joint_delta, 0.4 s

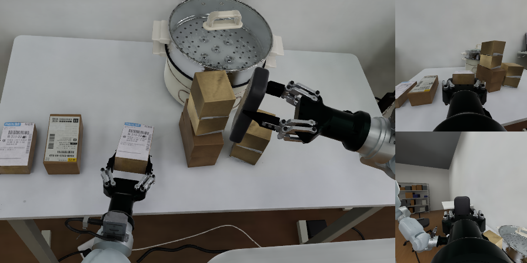R joints -41 17 -11 128 65 6 -21, 373 -7 437, 35 94 1, 94 -35 0, 62. L joints 76 -44 12 -106 -30 -18 -32, 446 182 115, 96 -19 -19, -19 -98 2, 70. Camera 8 202 915, 52 -19 -83, -11 -98 16

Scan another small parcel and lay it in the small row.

R500500500500500500500460 L459464481551466536486460
